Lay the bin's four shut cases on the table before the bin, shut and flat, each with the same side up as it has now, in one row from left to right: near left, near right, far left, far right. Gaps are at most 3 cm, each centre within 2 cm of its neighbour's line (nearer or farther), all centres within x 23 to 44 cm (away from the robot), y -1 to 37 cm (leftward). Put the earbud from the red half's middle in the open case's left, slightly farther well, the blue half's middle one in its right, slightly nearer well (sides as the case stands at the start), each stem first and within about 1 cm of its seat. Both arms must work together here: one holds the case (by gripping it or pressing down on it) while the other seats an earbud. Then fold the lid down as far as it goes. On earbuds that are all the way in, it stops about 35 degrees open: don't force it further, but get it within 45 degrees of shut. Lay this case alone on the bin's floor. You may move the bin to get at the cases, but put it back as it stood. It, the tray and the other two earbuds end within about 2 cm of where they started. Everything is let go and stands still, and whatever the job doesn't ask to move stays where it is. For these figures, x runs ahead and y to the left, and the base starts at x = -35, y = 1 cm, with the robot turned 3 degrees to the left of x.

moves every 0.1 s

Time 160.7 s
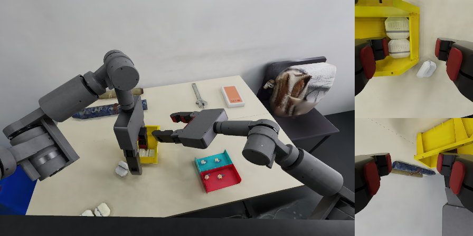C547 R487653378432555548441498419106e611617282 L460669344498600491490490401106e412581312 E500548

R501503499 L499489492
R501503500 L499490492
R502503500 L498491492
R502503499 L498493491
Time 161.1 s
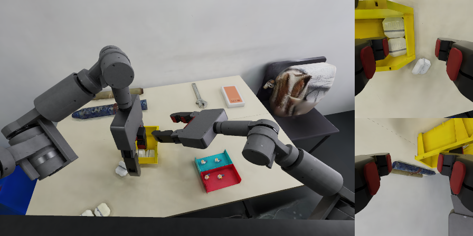C547 R487653378432555548441498419106e611617282 L459665341499600491490491401106e411581313 E500548

R502503499 L499493491
R502503500 L499493491
R501503500 L498493490
R502503500 L498495489
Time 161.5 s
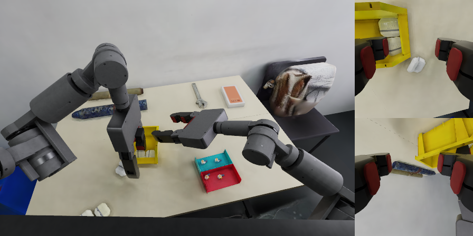C547 R487653378432555548441498419106e611617282 L459662337499600491490491401106e411582312 E500548

R502503499 L498496489
R501503499 L498497489
R501503500 L498498489
R502503500 L498499490e493499501
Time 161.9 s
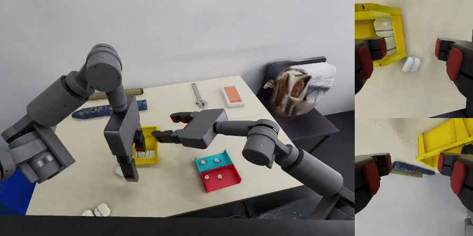C547 R487653378432555548441498419106e611617282 L459660333499600491490491401106e410583312 E500548

R502503500 L498500492e493498501
R502503500 L498499493
R502504499 L499499493
R501503499 L499499495
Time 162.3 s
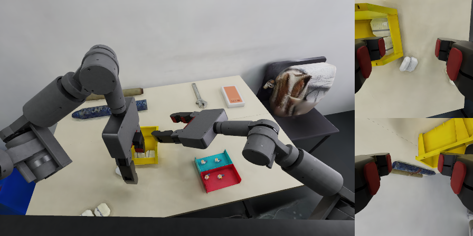C547 R487653378432555548441498419106e611617282 L459660331499600491490491401106e408583312 E500548

R501503500 L498498497
R502503500 L499496498
R502503500 L499494498
R502503500 L500492506
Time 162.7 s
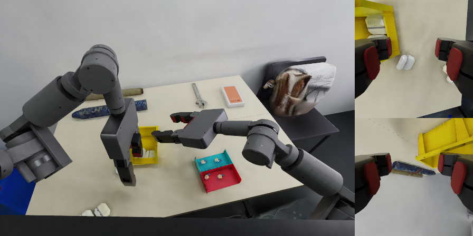C547 R487653378432555548441498419106e611617282 L458659330498599489491489401106e409582312 E500548

R502503500 L501490512499500500500e500484505
R502503499 L503494529e507474507
R502503499 L504498543498500500500
R501503500 L504500543
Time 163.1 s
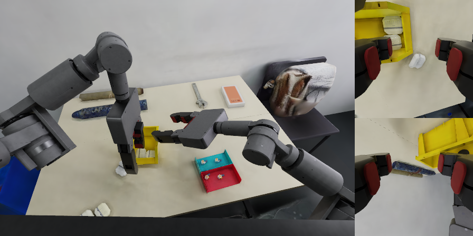C547 R487653378432555548441498419106e611617282 L458657342498599487491486401106e412572315 E500548

R501503500 L504500536499499500500
R502503500 L502500519
R502503500 L501499507
R501503499
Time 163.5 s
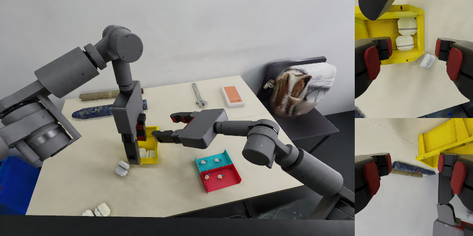C547 R487653378432555548441498419106e611617282 L459657350498599486491486401106e418564315 E500548

R502503499
R502503500
R502503500
R502503499
R501503499
R501503500
R502503500
R502503500
R502503500
R502503499
R502496499 L502511498501495500500
R502489500 L504522496503489500500
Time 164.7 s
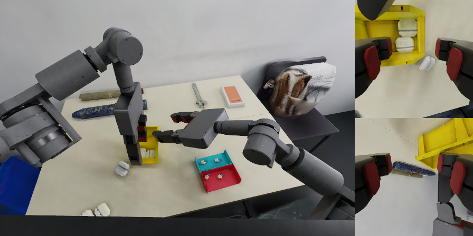C547 R488653378433556548441499419106e611616283 L461660349499599488496488401106e417567315 E500548

R498489500501497499500 L503525495502491500500
R494491499500496500500 L501523497501495500500
R495497499 L500518500
R498503499 L500514500
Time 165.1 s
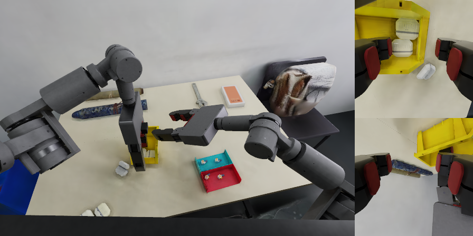C547 R487651378432557546444500417106e611614285 L462668348500599489503489401106e414575314 E500548

R500506500 L500511500
R501507500 L500510500
R501506499 L500507498
R501506499 L500505496
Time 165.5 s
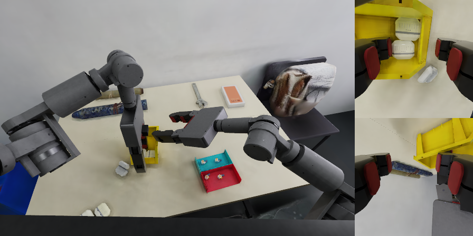C547 R486653377431556546444499417106e611615284 L462672348500599489503489401106e414577313 E500548

R501506500 L500504496
R501507500 L499503497
R501506499 L500501498
R502506499
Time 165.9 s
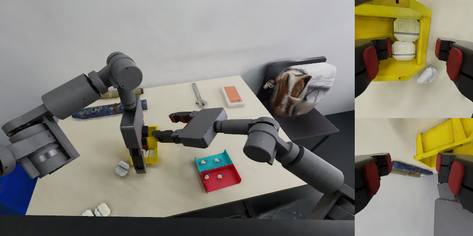C547 R486653378430555546444498417106e611616283 L462672347500599490503490401106e413579313 E500548

R502505499 Le502505498
R502504499 Le501505498
R502504499
R502504499
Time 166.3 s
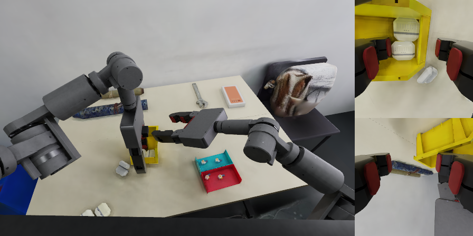C547 R486653378430555546443498418106e612616283 L462672347500599490503490401106e414579313 E500548

R501504499
R501504499
R502504499
R502504499
R501504499
R501504499
R502504499
R502504499
R502504499
R502504499 L500500497
R502504499 L500500494
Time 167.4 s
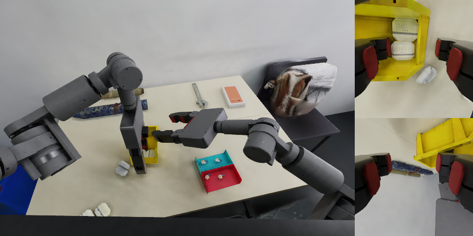C547 R486653378430555546443498418106e612616283 L462672346500599490503490401106e413580313 E500548

R502504499 L500501492
R502504499501498498500 L500501493
R501504499501498498500 L500500494
R502504499 L500500495
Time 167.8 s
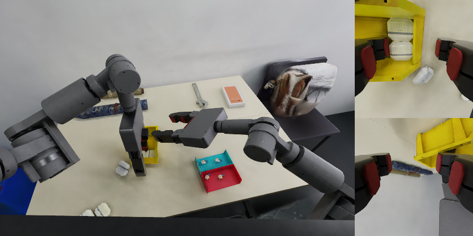C547 R486653378430555546444498417106e612616283 L462672344500599490503490401106e412582312 E500548

R502504499 L500497494
R502504499 L500494493
R502504500 L500491493
R502504500 L500490493
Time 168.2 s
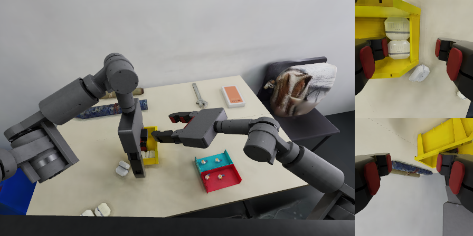C547 R486653377430555546444497417106e612616283 L462670342500599490503490401106e412582312 E500548

R502504499 L500489492
R502504499 L500489492
R502504499 L500490492
R502504499 L500491491
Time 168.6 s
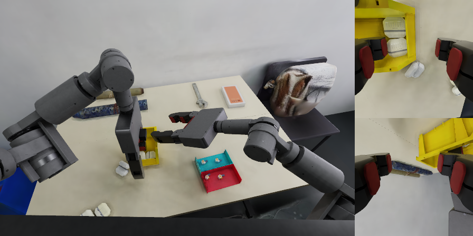C547 R486653377430555546444497417106e612616283 L462666338500599490503490401106e411582312 E500548

R502504499 L500492491
R502504500 L500493491
R502504500 L500493491
R502504499 L500494490
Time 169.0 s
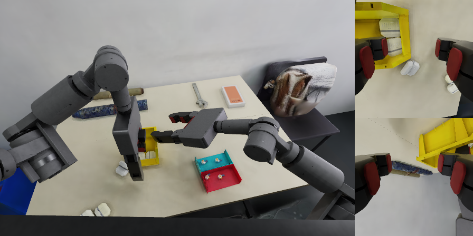C547 R486653377430555546444497417106e612616283 L462662335500600490503490401106e411583312 E500548

R502504499 L501495489
R502504499 L500495489
R502504500 L500497489
R502504500 L500498489
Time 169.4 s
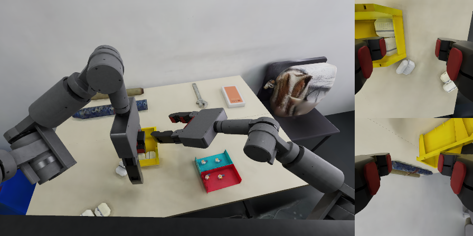C547 R486653377430555546444497417106e612616283 L462660331500600491503490400106e411584312 E500548

R502504499 L500499490e494499501
R502504499 L500500491e493498502
R502504500 L500500492
R502504499 L500500493
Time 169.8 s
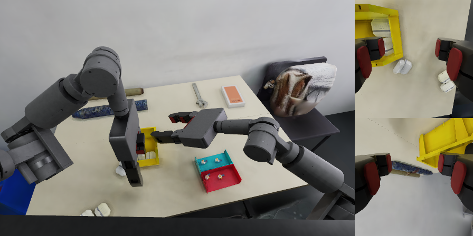C547 R486653377430555546444497417106e612616283 L463660329501600491503491400106e409583312 E500548

R502504499 L500499494
R502504500 L500498495
R502504500 L500496497
R502504499 L500494498
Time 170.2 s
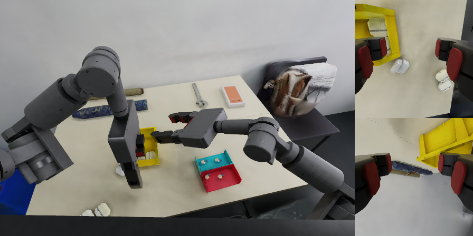C547 R486653377430555545444497417106e612616283 L462659327500599490503490401106e410583312 E500548

R502504499 L499492504
R502504500 L499490512
R502503500 L499494529499500500500
R502504499 L499499543498500500500
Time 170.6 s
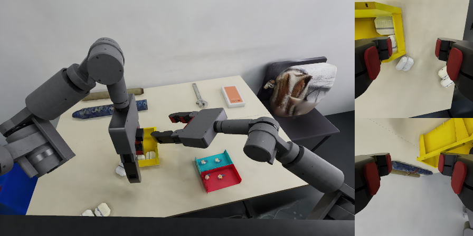C547 R486653377430555546444497417106e612616283 L461657334499599487503487401106e411577313 E500548

R502504499 L500500543
R502504500 L501500536499500499500
R502504499 L501500520
R502504499 L501499507
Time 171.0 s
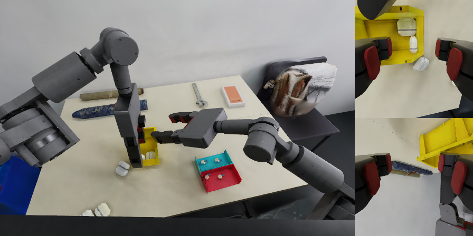C547 R486653377430555546444497417106e612616283 L461657346500599486503486401106e415569315 E500548

R502504499
R502504499
R502504499
R502504500
R502504499
R502504499
R502504500
R502504499
R502503499
R502503500
R502504500
R502504499
R502504499
R502504499 L500507497500496500500
R502504500 L502513494500491500500
R502504499 L502517493499492500500
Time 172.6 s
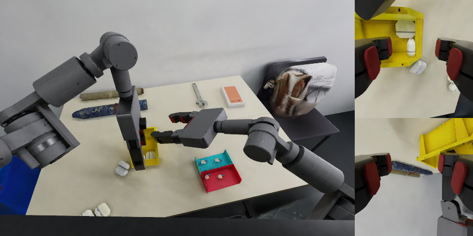C547 R486653377430555546444497417106e612616283 L462660344502599486510486402106e414572315 E500548

R502504499 L501518495500495500500
R502503500 L500516498
R502503500 L499514500
R502504499 L500508500500499500495
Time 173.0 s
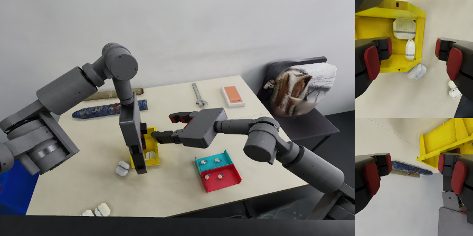C547 R486653377430555546444497417106e612616283 L462666344502599486513486402098e413576314 E500548

R502504499 L500503500500500500495
R502504499 L500501500500500500489
R502504499 L500501500500500500489
R502504500 L500501500500500500489
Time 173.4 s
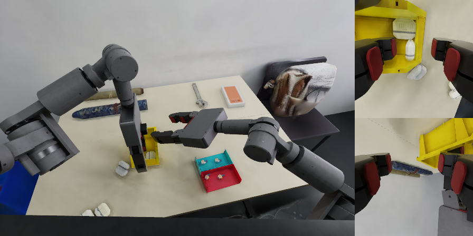C547 R486653377430555546444497417106e612616283 L462667344502599486513486402070e413577314 E500548

R502504500 L500502500500500500489
R502504499 L500502500500500500489
R502504499 L500502500500500500489
R506513499501499496500 L500502500500500500489
